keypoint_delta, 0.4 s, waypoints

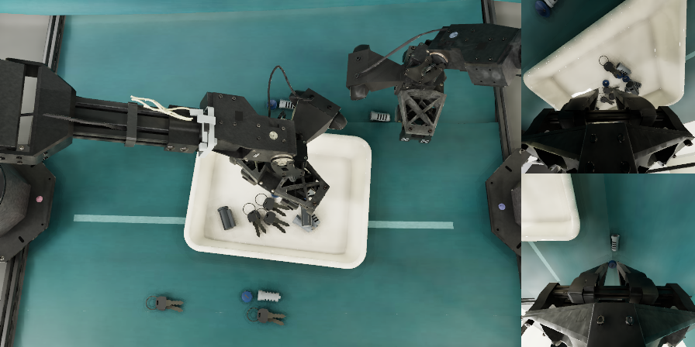R 240 752 337, 3 100 -1, 12 1 99, 17. L 13 748 203, -1 100 -1, 83 1 -56, 32. Camera 797, -2 96 29, 100 2 0

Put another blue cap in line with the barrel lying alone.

R498525504500499509499499496 L500535500501499497496498505
